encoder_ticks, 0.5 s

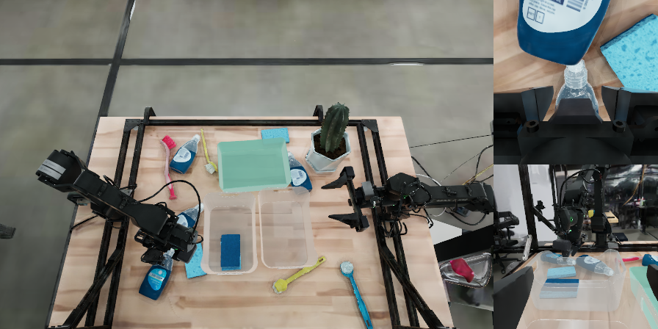R joints 2 5 1 5 -5 3, -23 -215 211, -11 99 3, 99 12 -4, 80. L joints -24 89 43 -46 17 88, -136 269 39, -26 10 -96, -38 -93 0, 57. Camera -297 13 1043, 42 0 -91, 0 -100 0
2075,2105,2065,2100,1995,2083,80,1779,3059,2542,1525,2236,3050,57

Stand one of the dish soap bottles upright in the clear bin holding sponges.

2075,2105,2065,2100,1995,2083,80,1783,3079,2531,1553,2236,3055,56
